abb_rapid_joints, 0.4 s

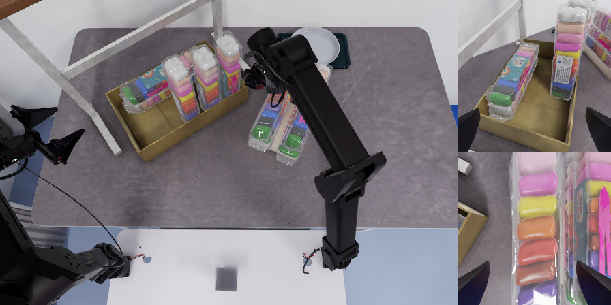R joints 26 119 131 -86 16 50, 421 -157 222, 34 -16 -93, -45 -89 -1, 78. L joints 41 79 78 -67 67 67, 314 348 298, 69 -60 -40, -65 -76 0, 88. Camera 10 -20 868, 35 0 -94, -4 -100 -1
T_ROB_R: MoveAbsJ [26.4,118.9,131.0,-86.1,16.5,50.0], vmax, fine, tool0;
T_ROB_R: g_MoveTo 77.6;
T_ROB_L: MoveAbsJ [40.8,78.6,78.1,-66.7,67.0,66.5], vmax, fine, tool0;
T_ROB_L: g_MoveTo 87.8;

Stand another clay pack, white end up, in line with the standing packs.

T_ROB_R: MoveAbsJ [26.6,119.0,130.4,-86.6,17.8,50.5], vmax, fine, tool0;
T_ROB_R: g_MoveTo 77.9;
